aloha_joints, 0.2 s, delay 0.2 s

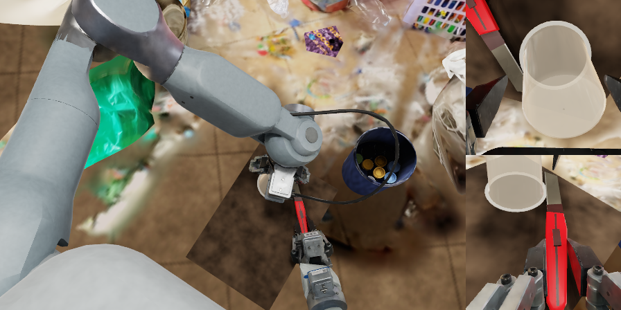R joints -70 43 -23 105 20 -7 12, 342 -56 160, 65 52 -56, 69 -71 15, 21. L joints -19 -67 90 -95 10 7 59, 386 46 188, 1 0 -100, -34 94 0, 89. Camera 122 0 1187, 24 16 -96, 54 -84 0
[-0.328, -1.174, 1.568, -1.650, 0.178, 0.127, 1.025, 0.87, -1.230, 0.759, -0.396, 1.836, 0.343, -0.123, 0.203, 0.20]

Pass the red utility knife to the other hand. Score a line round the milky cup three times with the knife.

[-0.214, -1.124, 1.421, -1.653, 0.072, 0.494, 1.066, 0.75, -1.230, 0.759, -0.396, 1.836, 0.343, -0.123, 0.203, 0.00]
